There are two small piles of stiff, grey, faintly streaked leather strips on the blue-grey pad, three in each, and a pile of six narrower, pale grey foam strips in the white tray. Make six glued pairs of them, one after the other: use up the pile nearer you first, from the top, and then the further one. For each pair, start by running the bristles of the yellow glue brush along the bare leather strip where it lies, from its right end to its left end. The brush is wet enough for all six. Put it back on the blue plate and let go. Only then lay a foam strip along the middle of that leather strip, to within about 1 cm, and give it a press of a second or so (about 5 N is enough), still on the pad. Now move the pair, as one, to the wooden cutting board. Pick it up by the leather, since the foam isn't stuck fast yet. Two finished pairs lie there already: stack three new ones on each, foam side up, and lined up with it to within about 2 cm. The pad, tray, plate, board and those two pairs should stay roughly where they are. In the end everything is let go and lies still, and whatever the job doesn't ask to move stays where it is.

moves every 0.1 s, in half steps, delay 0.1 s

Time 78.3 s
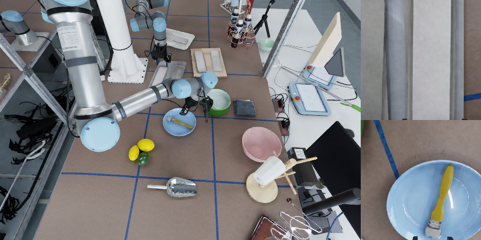C556 R501724421464593511469500405040 L467736535497600500402497521069

R416498690498400476490 L525414673500446498500
R414498696500396474490 L528438699500436498500
R412496700504396474490 L530462717500430498500
R412496700506394476490 L530478725502428498500
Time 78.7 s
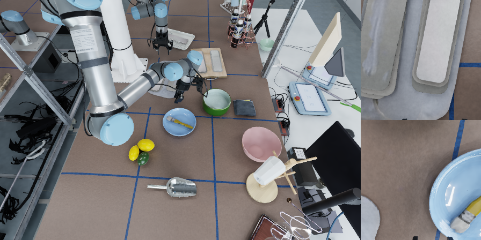C556 R492724443471596497509499400035 L470725553497600499400497501069

R412496702511394477500 L530486729500426498500
R412496702513394477500 L530492731500426498500
R412496702515394479500 L530494731500426498500
R411496704517396481500 L530494731500424498500
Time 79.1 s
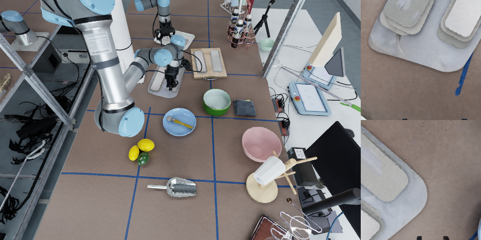C556 R482724467484598490551500414030 L474724580498600499404498471069

R411512704519396483500 L530494731502424498500
R411526704521396485500 L530494731502424500500
R418556688521404487500 L530494729502426500500
R424582669519412489500 L530496725502428500500
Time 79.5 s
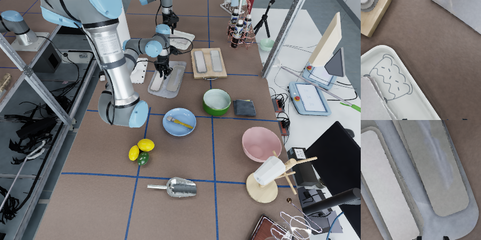C556 R471725491495600493583500444030 L478723608499600499418499443069

R442588630516434493500 L526496697500436498500
R458586595512450495500 L523496671500446498500
R474564560506470498500 L516496623500460498500
R484544535504482498500 L509498586500472500500
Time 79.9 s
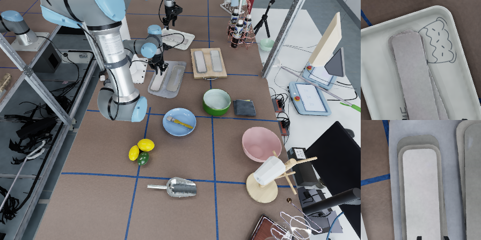C556 R464735508500600499596500471030 L481723632500600499436500423069

R493526518502490500500 L505498552500484500500
R497512510 L502500528500490500500
R498506504 L501500516
L501500508
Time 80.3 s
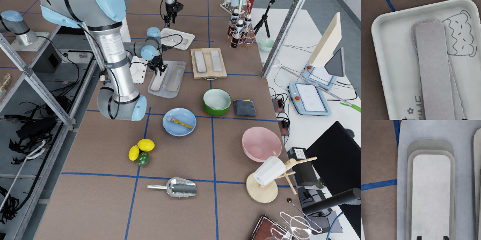C556 R462739511500600500597500477030 L482723639500600499443500418069

L500500506
L500500504
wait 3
R500508500
R500518500
R500534500
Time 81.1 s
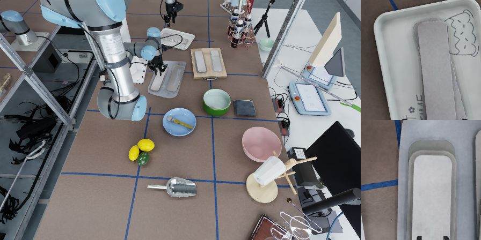C556 R462740511500600500597500477030 L482723640500600499444500417069

R500546500
R500544498
R502538498
R502530498
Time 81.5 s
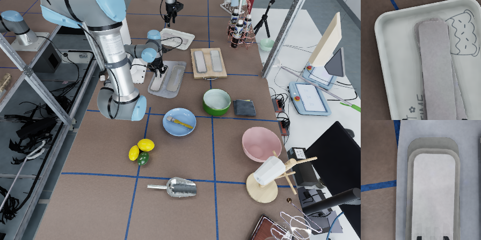C556 R462744511500600500597500477030 L482723640500600499444500417069

R502522498
R500516498
R500512498
R500508498
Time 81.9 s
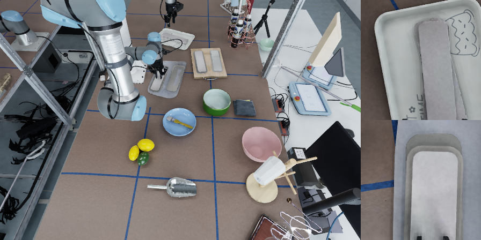C556 R462747511500600500597500477030 L482723640500600499444500417069

R500506498
R500504498
R500502498
R500502496
R500502496
R500502496
R500502496
R500502496
R500502496
hold
R500502496
R500502496
R500502496
R500502496
R500502496
R500502496
hold
R500500496
R500498496
R500494496498502500540
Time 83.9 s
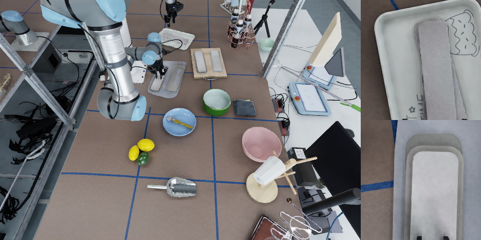C556 R462747511500600501597500477030 L482723640500600499444500417069

R500492496498502500540
R500494498500502500540
R500494500500502500540
R502498500500500498536
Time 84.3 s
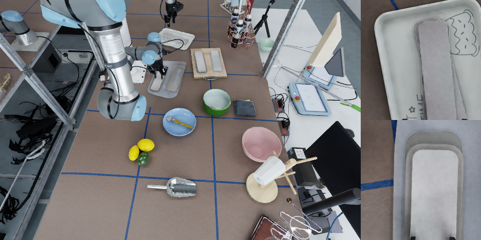C556 R462747511500600500597500477061 L482723640500600499444500417069

R502504500500500498520
R502512500500500498511
R500518500500500500511
R500522498
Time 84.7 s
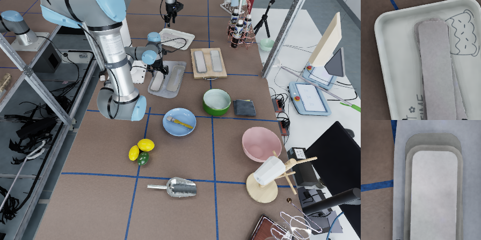C556 R462747511500600500597500477081 L482723640500600499444500417069

R500522498
R500518498
R500514498
R500510498
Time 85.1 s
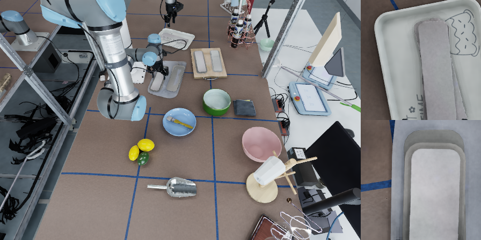C556 R462750511500600500597500477081 L482723640500600499444500417069

R500506498
R500504498
R500504498
hold
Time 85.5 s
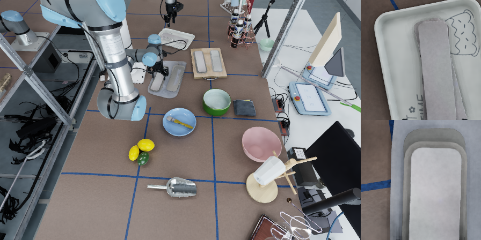C556 R462751511500600500597500477081 L482723640500600499444500417069

hold
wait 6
R500500500500500500492
R500500502500500500492
R500500502500500500492
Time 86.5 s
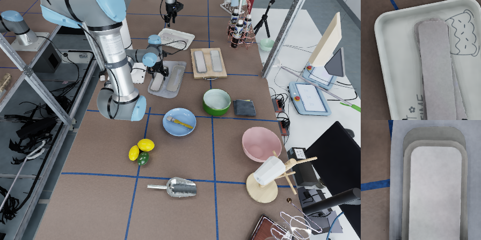C556 R462751511500600500597500477081 L482723640500600499444500417069

hold
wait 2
R500490502
R500480502
R500452502
